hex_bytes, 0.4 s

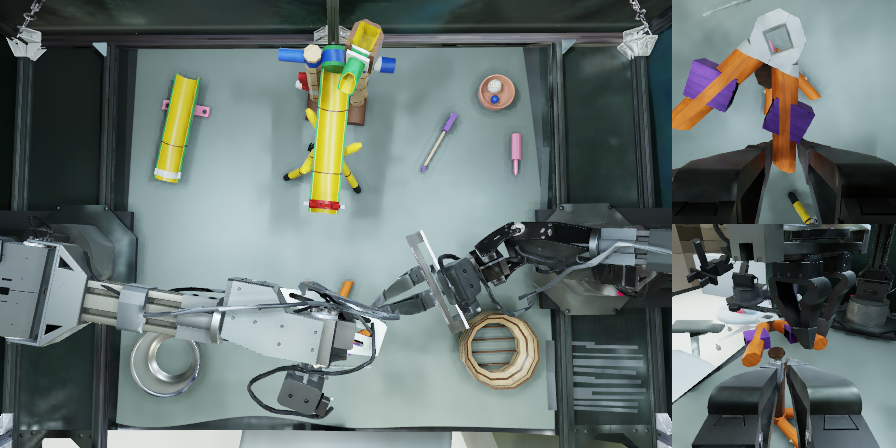R 64 664 -73, -89 17 -42, -43 0 90, 0. L -5 670 -71, 1 100 1, -95 0 31, 15. Camera 854, 0 100 7, 100 0 0

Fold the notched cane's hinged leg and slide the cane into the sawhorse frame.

811806803800800800FFF800802805800800800FFF
